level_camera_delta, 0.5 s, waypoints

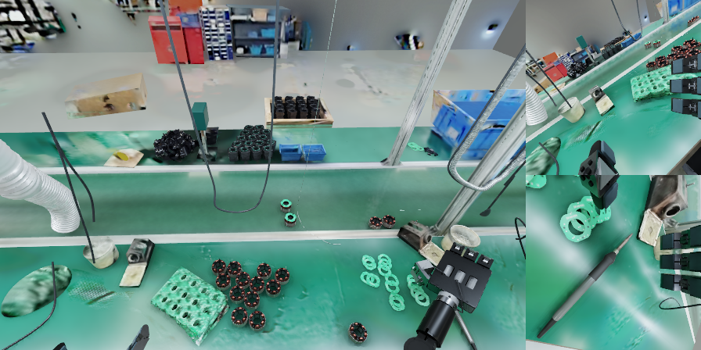R 533 743 375, 17 98 8, -98 18 -10, 97, tips -110 -48 141, -145 -155 136, -122 -178 135, -95 -196 128. L -408 675 176, -30 35 89, 95 3 31, 114, tips -111 41 144, -161 174 130, -136 197 130, -109 215 122. Base. Camera 816, 0 66 75, 100 0 0

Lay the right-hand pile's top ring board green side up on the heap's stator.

R501512497500500500499t500500500i500501500m500500500r500501500 L500500500500500500500t500500500m500500500r500500500 B500499500
